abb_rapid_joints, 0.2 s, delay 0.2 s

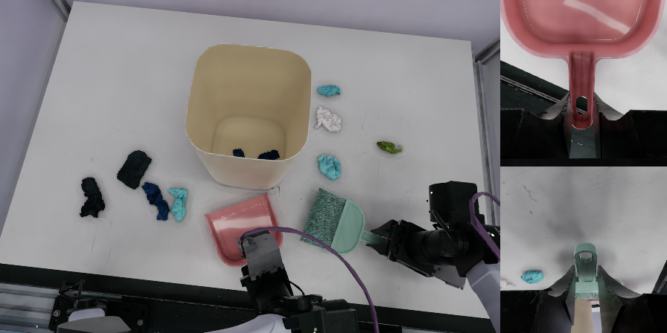R joints 0 77 49 -61 -6 109, 217 -255 63, 0 11 -99, -95 32 3, 24. L joints -80 115 89 -74 -28 -109, 111 -28 55, 45 24 -86, 45 -89 -2, 26. Camera 153 16 746, 28 2 -96, 11 -99 2
T_ROB_R: MoveAbsJ [0.1,77.4,48.5,-61.2,-6.1,109.0], vmax, fine, tool0;
T_ROB_R: g_MoveTo 23.8;
T_ROB_L: MoveAbsJ [-80.2,115.2,88.9,-73.7,-28.3,-109.1], vmax, fine, tool0;
T_ROB_L: g_MoveTo 26.2;

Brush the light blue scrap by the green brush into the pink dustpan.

T_ROB_R: MoveAbsJ [0.9,76.4,49.9,-61.7,-5.8,109.4], vmax, fine, tool0;
T_ROB_R: g_MoveTo 0.0;
T_ROB_L: MoveAbsJ [-80.4,112.8,90.4,-76.8,-27.9,-109.2], vmax, fine, tool0;
T_ROB_L: g_MoveTo 0.0;
